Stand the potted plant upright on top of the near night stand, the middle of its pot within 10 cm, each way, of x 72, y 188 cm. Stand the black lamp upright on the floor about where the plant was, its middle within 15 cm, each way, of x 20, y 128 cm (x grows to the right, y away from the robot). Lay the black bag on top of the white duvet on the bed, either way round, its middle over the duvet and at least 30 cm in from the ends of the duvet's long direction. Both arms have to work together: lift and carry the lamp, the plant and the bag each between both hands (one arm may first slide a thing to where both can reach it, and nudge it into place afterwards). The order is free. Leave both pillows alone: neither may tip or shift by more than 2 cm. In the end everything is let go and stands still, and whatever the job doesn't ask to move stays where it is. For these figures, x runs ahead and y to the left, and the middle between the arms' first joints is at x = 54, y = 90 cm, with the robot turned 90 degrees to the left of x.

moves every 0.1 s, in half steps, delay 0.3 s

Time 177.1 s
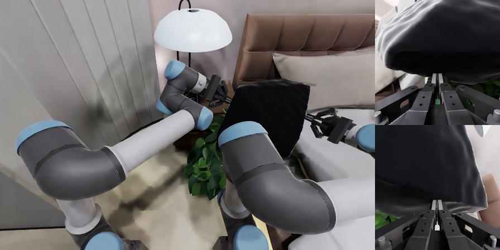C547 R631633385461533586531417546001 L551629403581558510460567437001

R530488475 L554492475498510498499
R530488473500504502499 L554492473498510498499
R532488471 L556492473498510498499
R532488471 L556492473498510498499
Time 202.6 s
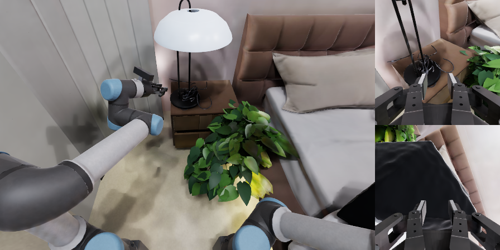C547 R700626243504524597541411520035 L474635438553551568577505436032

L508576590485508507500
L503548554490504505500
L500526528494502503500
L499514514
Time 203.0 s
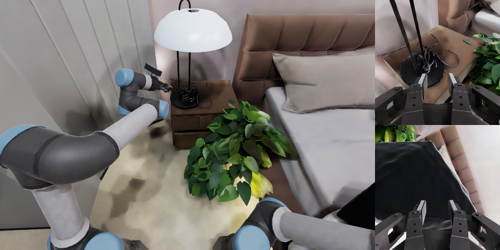C547 R700626243504524597541411520035 L477648456554559560573503432032

L499508508
L498506504
L498504504
hold
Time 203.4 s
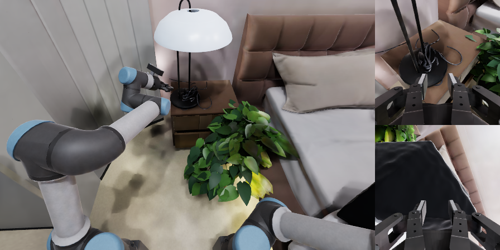C547 R700626243504524597541411520035 L477652461553562558572502431032

hold
hold
L501496506500502500500
L506490526502506498500
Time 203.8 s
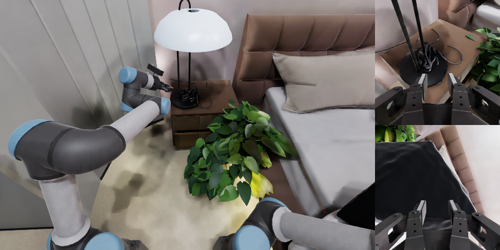C547 R700626243504524597541411520035 L477653461553562557572502431032

L513482553502512496500
L517474583501520494500
L520468609503526492500
L517464627505530490500
L512462635507534487500
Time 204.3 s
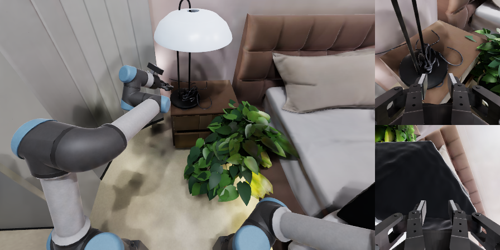C547 R700626243504524597541411520035 L478651466556562556570502428032

L506464634507534487500
L497468623509534487500
L491472605509530487500
L487478583507526487500
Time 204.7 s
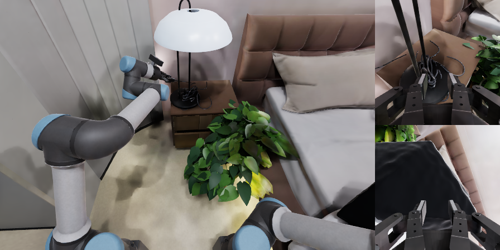C547 R700626243504524597541411520035 L480648479564559550561500421032

L489486559505520490500
L491492537503512494500
L496496520502508496500
L497498510
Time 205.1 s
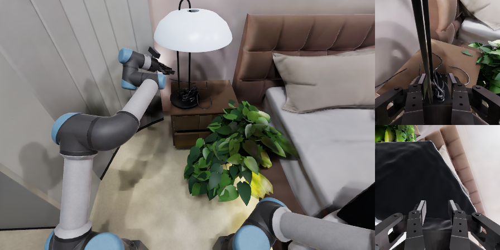C547 R700626243504524597541411520035 L479644492573553543551500414032

L500500504
L500500502
hold
R501498510500498500500
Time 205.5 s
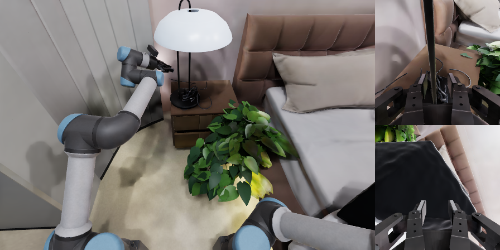C547 R700626243504524597541411520035 L478643496576551540547500412032

R504488544501494506500
R504474596499488512500
R502456660500480520500
R492436730496474528500
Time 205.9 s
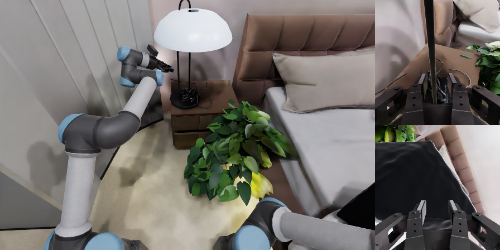C547 R700626243504524597541411521035 L478643496576551540547500411032

R489444698496478524500
R471432743495472531500
R443420786491466537500
R446432738493472531500
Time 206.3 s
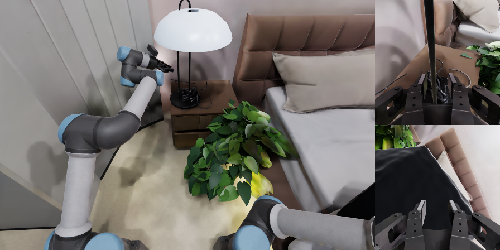C547 R701622259496525597545414524035 L478643496576551540547500411032

R412420785489466537500
R426440713490474529500
R384426759487468535500
R403442697488474527500
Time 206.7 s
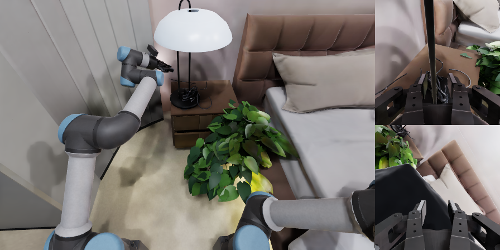C547 R696613293479526594554423533035 L478643496576551540547500411032

R353428748483466534500
R380444689486474525500
R323430732481466534500
R357446675484474525500
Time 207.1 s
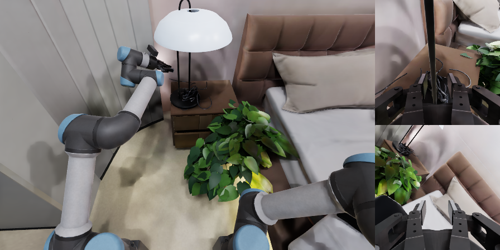C547 R685606320464526589559432544035 L478644496576551540547500412032

R295432711479466532500
R335448657482474524500
R275436682477466530500
R321450634480474522500
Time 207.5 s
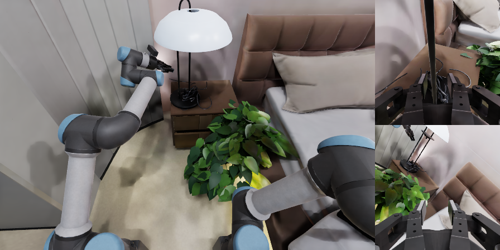C547 R668599345450527582560443556035 L478644496576551540547500412032

R262440649474468528500
R313454609480476520500
R259446615472468525500
R310458583479476518500
